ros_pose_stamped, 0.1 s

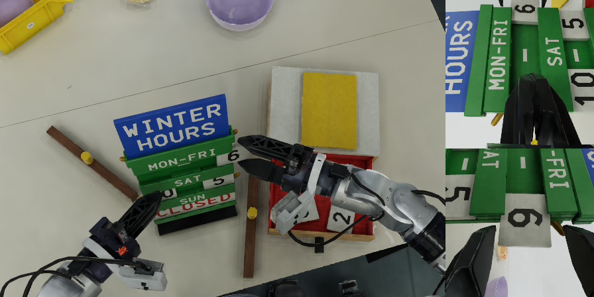R 295 -80 210, 56 82 -10, 21 -2 98, 57. L 261 60 214, 59 -79 -14, -21 2 -98, 0. Camera 77 9 939, 30 -8 -95, -24 -97 0
right_pose: {position: {x: 0.2953, y: -0.0796, z: 0.2097}, orientation: {x: 0.284, y: 0.686, z: 0.656, w: 0.136}}
right_gripper: {position: 0.0573}
left_pose: {position: {x: 0.2615, y: 0.0600, z: 0.2135}, orientation: {x: -0.293, y: 0.697, z: -0.635, w: 0.159}}
left_gripper: {position: 0.0000}

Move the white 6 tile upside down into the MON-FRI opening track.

right_pose: {position: {x: 0.2950, y: -0.0774, z: 0.2069}, orientation: {x: 0.281, y: 0.690, z: 0.653, w: 0.135}}
right_gripper: {position: 0.0180}
left_pose: {position: {x: 0.2622, y: 0.0705, z: 0.2056}, orientation: {x: -0.287, y: 0.693, z: -0.641, w: 0.163}}
